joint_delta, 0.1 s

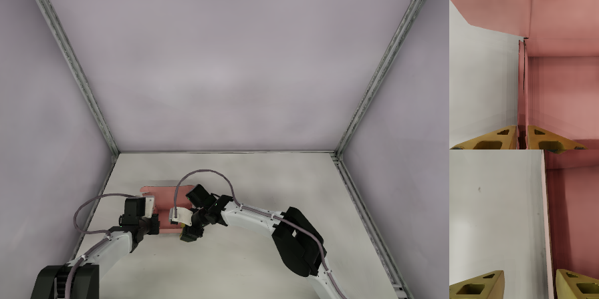R joints 52 134 104 -27 -24 -32, 299 185 60, -2 65 -76, 100 1 -3, 32. L joints 0 81 35 -7 0 -1, 341 308 61, 61 1 -80, 1 -100 0, 5. Camera -73 42 861, 70 -2 -71, -1 -100 1

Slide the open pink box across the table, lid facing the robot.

R500500500501500500499 L500516489523502500496
